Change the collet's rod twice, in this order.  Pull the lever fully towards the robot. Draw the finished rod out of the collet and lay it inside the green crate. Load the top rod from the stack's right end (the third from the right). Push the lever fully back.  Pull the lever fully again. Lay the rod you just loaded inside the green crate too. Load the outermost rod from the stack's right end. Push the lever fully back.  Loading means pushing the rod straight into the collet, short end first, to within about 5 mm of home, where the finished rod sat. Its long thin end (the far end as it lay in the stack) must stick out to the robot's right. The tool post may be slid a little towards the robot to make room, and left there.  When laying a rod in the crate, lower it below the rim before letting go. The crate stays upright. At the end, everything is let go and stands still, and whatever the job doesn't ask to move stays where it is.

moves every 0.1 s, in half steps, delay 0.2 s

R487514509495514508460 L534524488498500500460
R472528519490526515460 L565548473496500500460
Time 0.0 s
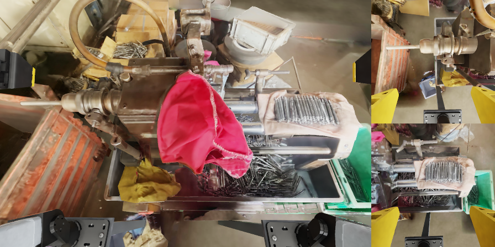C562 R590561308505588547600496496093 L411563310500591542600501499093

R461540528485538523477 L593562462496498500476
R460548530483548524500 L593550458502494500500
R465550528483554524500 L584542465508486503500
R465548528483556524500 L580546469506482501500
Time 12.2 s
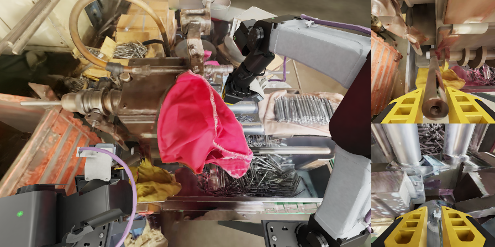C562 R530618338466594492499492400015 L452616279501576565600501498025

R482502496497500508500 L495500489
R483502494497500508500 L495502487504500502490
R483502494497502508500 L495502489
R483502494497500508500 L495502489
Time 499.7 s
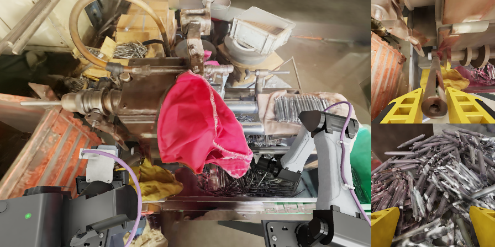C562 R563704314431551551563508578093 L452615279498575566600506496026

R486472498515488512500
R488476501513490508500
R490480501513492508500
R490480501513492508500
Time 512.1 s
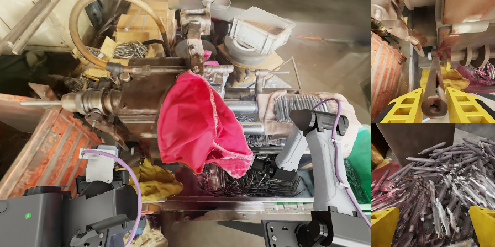C562 R555703311424549543553508585093 L452615279498575566600506496026

R502500536507502493500
R504502537507502493500
R502500534507500493500
R500498532507500495500
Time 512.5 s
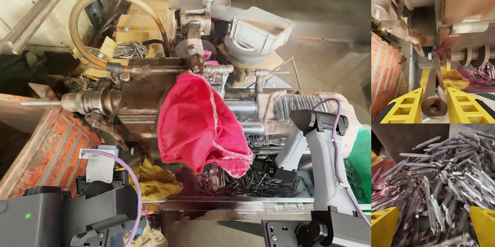C562 R556704312427552544555508583093 L452615279498575566600506496026

R500498532507498495500
R500498532507498495500
R500498532507498495500
R500498532507498495500
R500498532507498495500
R499498524506498497500
R498498518
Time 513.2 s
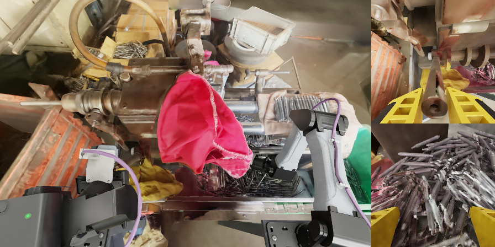C562 R557704312427553544556507583093 L452615279498575566600506496026

R497498510
R497498508
R497498508
R497498508
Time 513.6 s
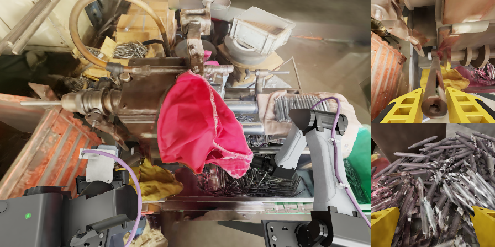C562 R557704314428553545556505583093 L452615279498575566600506496026

R497498508
R497498508
R497498508
R497498508
R497498508
R497498508
R497498508
R501502506500502500500
R506504505498502498500
R508506503498504498500
R510508501496504496500
R514508500496506496500
R516510498496506498500
R518510498496506498500
R521510496496506498500
R523510494496506498500
R523510492496506498500
R525510493496506498500
R527508491496506498500
R529508489496506500500
R531508489494508499500
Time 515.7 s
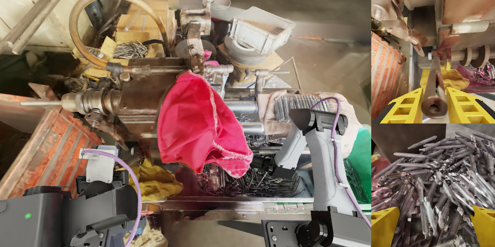C562 R557704314428553545556505583093 L452615279498575566600506496026

R532508487494508499500
R530510485494508499500
R500500500500500500500
R500500500
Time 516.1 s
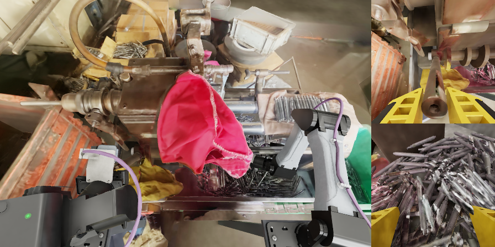C562 R558704314428553545556505583093 L452615279498575566600506496026

R491500505
R494500503
R500500500498504500500
R506502497498506500500
R509500495498506500500
R513500491498506500500
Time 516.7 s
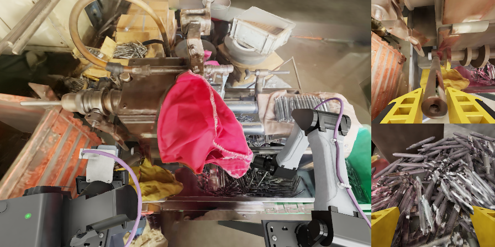C562 R558704314428552546557506582093 L452615279498575566600506496026

R513498487498506502500
R516496486498506504500
R514494483497506506500
R514490481497506508500
R518490480495508509500
R519490478495508511500
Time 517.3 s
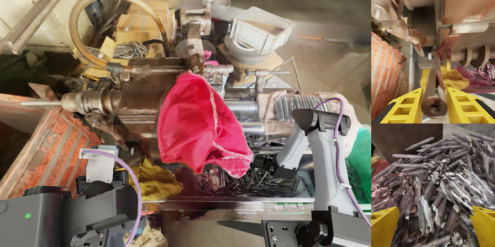C562 R558704315428552546557507582093 L452615279498575566600506496026

R517492474493508511500
R513496469491508511500
R510496463489508511500
R506496460487506511500
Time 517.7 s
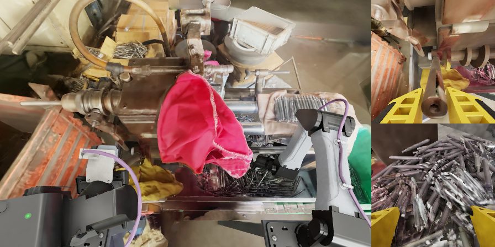C562 R561703316429550549560507580093 L452615279498575566600506496026

R505490456490504515500
R503484454494500519500
R505476454497500526500
R505468452501500530500
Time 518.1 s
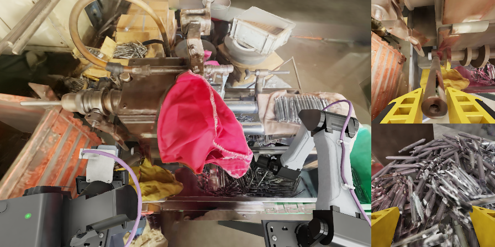C562 R564703316430550551563510577093 L452615279498575566600506496026

R507468453503500527500
R509472455504502523500
R507476458502502520500
R500480460502500518500
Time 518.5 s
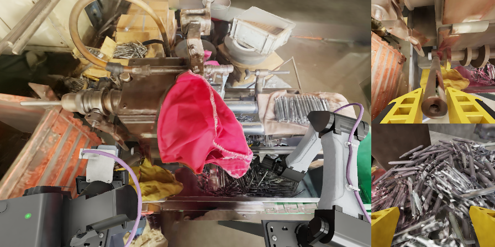C562 R567701315428544554565513575093 L452615279498575566600506496026

R498482460500500516500
R500486460500502514500
R502488460499502512500
R502488460499504512500
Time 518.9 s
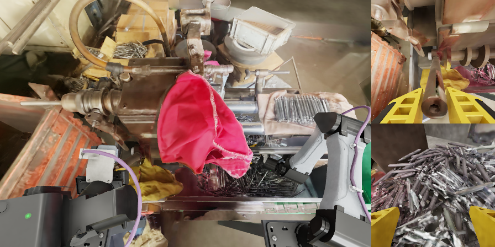C562 R570700315429542557566513574093 L452615279498575566600506496026

R496488461499500512500
R490488461499498512500
R484488460498498514500
R486488462498498514500
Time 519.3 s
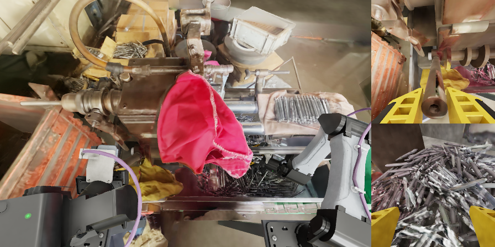C562 R572700315431542559568512572093 L452615279498575566600506496026

R486488462498498514500
R484488462496498514500
R484488462496498514500
R484488462497498512500
R486488462497498512500
R486488462497498512500
R484488462497498512500
R486488464499498512500
R486488462499498512500
R500500500500500500500
hold
R499500494
R494498479496500504500
R491498471493500505500
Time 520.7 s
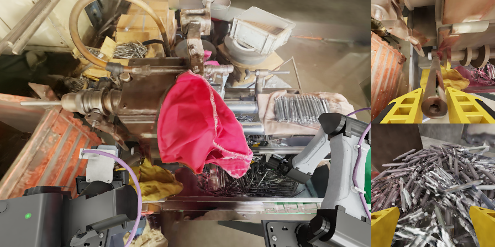C562 R574700318431541560568509572093 L452615279498575566600506496026

R491498469493500505500
R482500464489498507468
R471502456485496508468
R459502451485492508483
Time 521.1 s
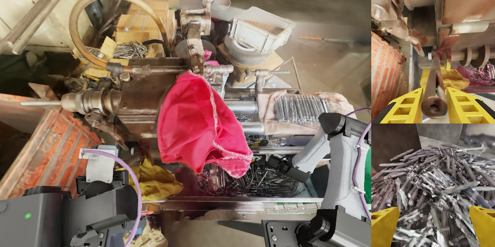C562 R574700318431541560568509572078 L452615279498575566600506496026

R453502449485490508500
R456500445487490509500
R464500444487494509500
R468500442487494507500
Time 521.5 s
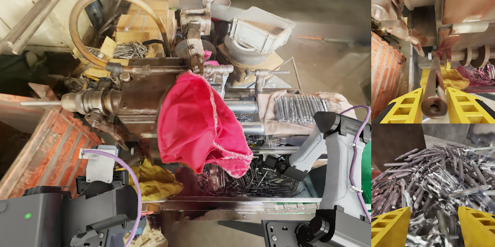C562 R569701318428542555564511576061 L452615279498575566600506496026

R470500442487494507500
R468500444489494507500
R468500444489494505500
R468500442489494505500
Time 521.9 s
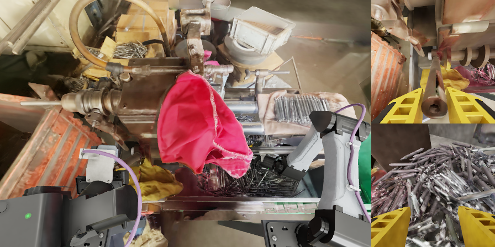C562 R566701316426542553562512577061 L452615279498575566600506496026

R470500442489494505500
R480498447491496505500
R485498452493498505500
R487498454493498505500
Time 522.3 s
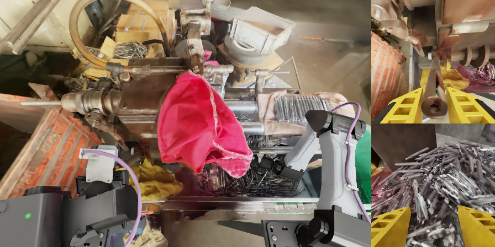C562 R563701314425543550560513579061 L452615279498575566600506496026

R487498454493498505500
R487498454493498505500
R487498454493498505500
R487498454493498505500
R491498459494498503500
R493500473
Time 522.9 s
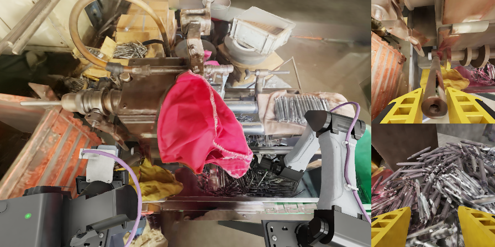C562 R562701312424544548559515579061 L452615279498575566600506496026

R496500483
R497500490
R497500488
R497500490
